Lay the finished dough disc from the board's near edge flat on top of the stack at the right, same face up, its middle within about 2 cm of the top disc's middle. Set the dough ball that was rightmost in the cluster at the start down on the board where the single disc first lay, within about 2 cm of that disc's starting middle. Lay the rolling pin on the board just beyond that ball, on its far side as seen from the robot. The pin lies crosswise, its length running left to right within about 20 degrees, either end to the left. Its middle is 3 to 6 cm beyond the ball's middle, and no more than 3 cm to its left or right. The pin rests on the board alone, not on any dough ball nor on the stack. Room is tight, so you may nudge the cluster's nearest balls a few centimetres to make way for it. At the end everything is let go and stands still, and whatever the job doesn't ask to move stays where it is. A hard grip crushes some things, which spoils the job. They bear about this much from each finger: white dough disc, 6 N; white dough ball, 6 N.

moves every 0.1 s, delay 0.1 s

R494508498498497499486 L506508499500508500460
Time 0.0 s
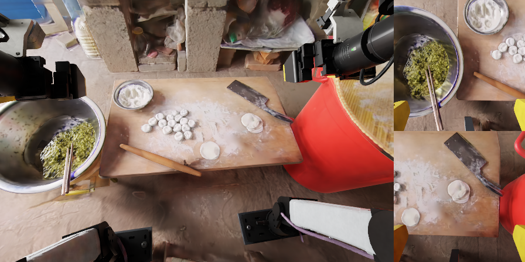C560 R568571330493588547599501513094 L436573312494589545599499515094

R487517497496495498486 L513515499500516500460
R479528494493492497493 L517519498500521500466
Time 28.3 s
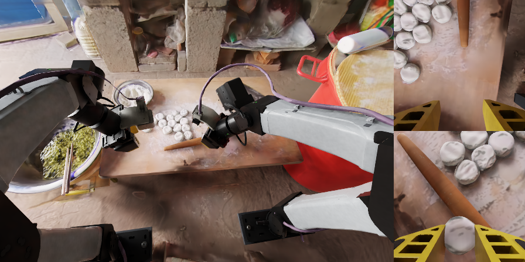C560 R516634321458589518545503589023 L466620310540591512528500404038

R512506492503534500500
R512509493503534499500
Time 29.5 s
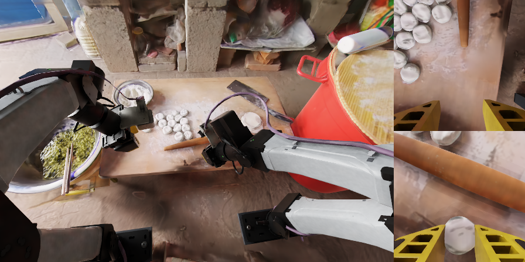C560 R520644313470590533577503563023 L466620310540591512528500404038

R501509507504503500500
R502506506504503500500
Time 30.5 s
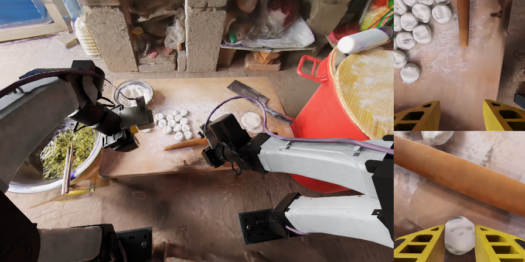C560 R520647315470588536579501562023 L466620310540591512528500404038

hold
hold
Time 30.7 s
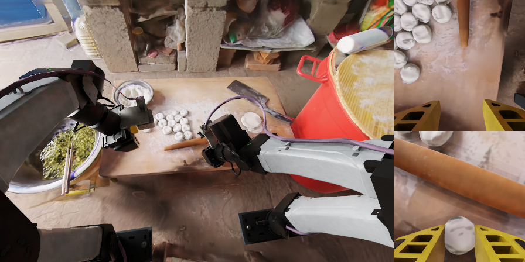C560 R520647315471588537579500561023 L466620310540591512528500404038

hold
hold
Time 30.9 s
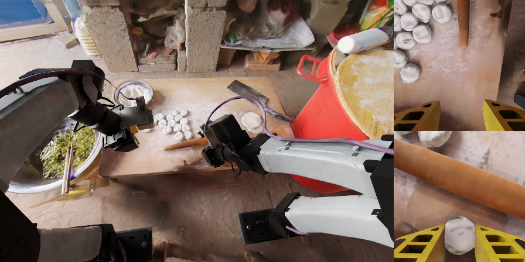C560 R520647316471588537579500561023 L466620310540591512528500404038

R500500499499500500515
R500500499499500500515
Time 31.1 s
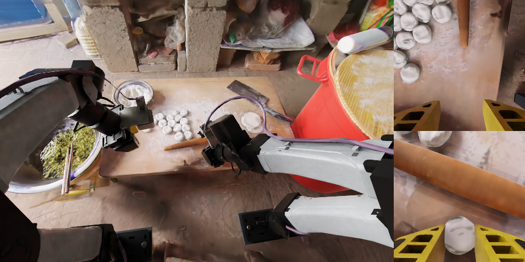C560 R520647316471588537579500561026 L466620310540591512528500404038

R500501499499500500509
hold
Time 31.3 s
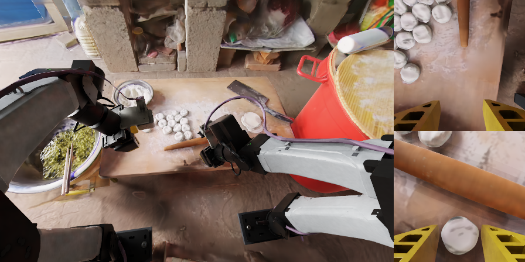C560 R520647316471588537579500561038 L466620310540591512528500404038

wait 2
R502489497
R505477495
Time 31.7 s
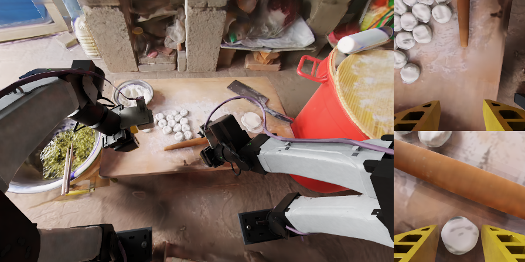C560 R521647315471588537579500561038 L466620310540591512528500404038

R517461496
R526446500
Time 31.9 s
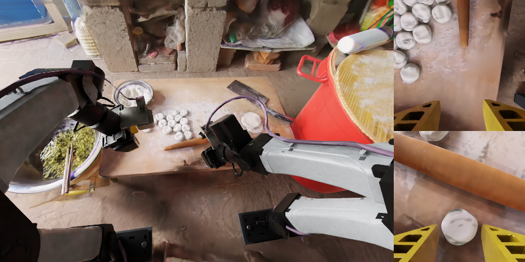C560 R522645314472589536579500561038 L466620310540591512528500404038

R541446503
R551455501499497498500
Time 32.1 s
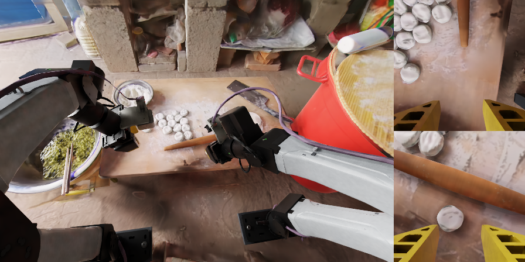C560 R524638315471587539581501559038 L466620310540591512528500404038

R555465497496494497500
R552467495496492497500
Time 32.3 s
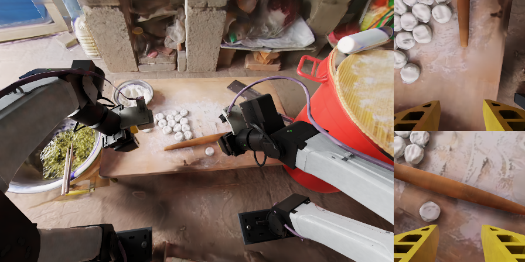C560 R533629318471586542583500555038 L466620310540591512528500404038

R530475492497490498500
R509484490498489500500
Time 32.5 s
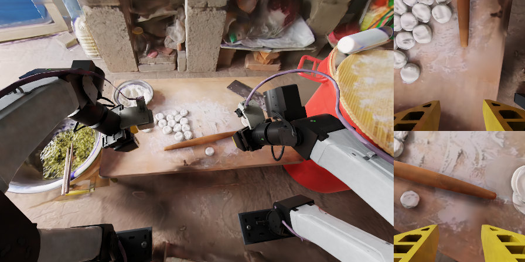C560 R545623320475588541585500553038 L466620310540591512528500404038

R495493488499488500500
R495494492500492501500
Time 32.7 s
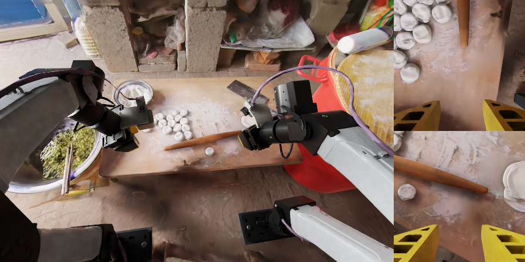C560 R547622319474588539583500555038 L466620310540591512528500404038

R496493497501494501500
R497492499502496501500
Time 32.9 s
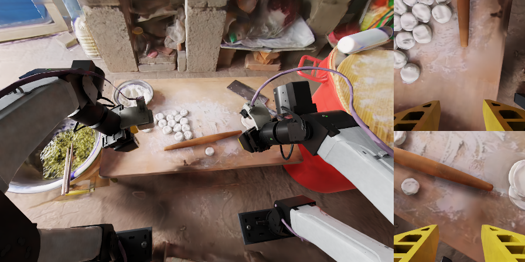C560 R547623317473589536581501559038 L466620310540591512528500404038

R497492501502497501500
R498493502502499501500
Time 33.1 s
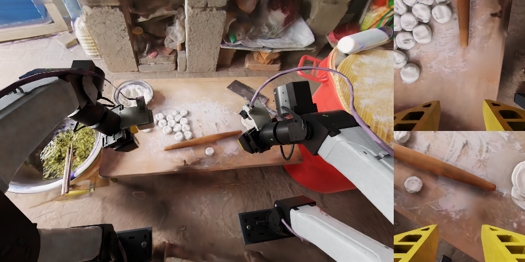C560 R546622317472589536580501560038 L466620310540591512528500404038

R499496502
hold
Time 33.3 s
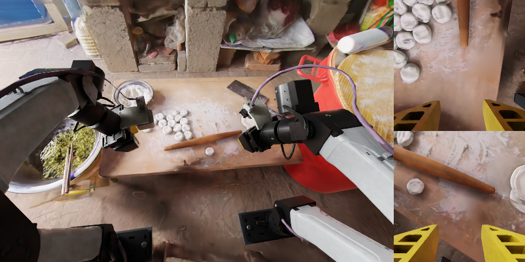C560 R546621317471589536579501561038 L466620310540591512528500404038

hold
hold
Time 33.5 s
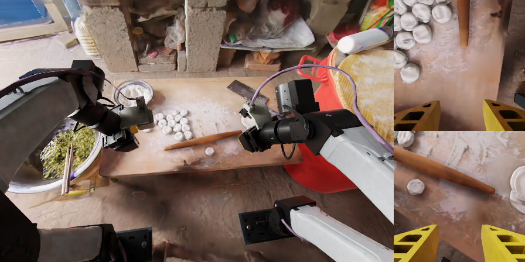C560 R546621317471588536579501561038 L466620310540591512528500404038

hold
hold
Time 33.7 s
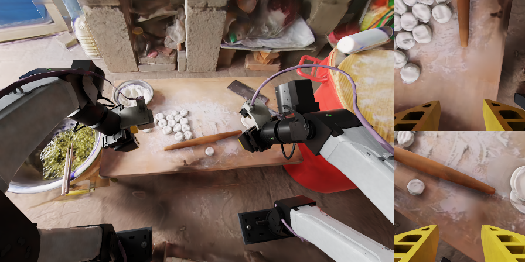C560 R546621317471588536579501561038 L466620310540591512528500404038

hold
hold
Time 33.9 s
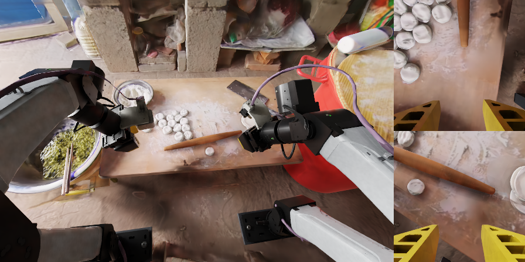C560 R546621317471588536579501561038 L466620310540591512528500404038

hold
hold
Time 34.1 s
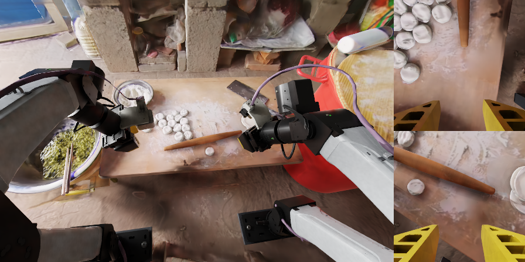C560 R546621317471588536579501561038 L466620310540591512528500404038

hold
hold
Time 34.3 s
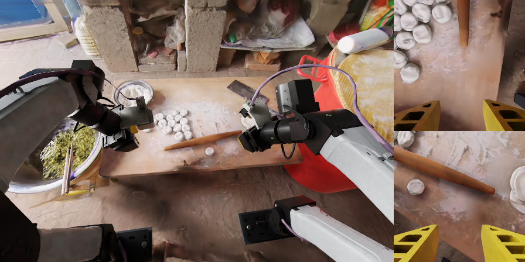C560 R546621317471588537579501561038 L466620310540591512528500404038

hold
hold
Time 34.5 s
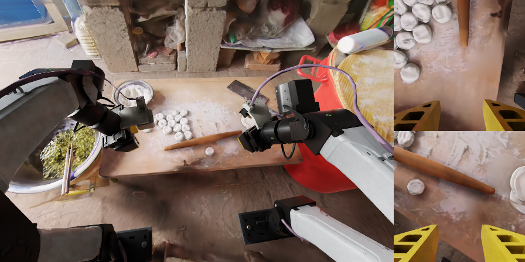C560 R546621317471588537579501561038 L466620310540591512528500404038

done
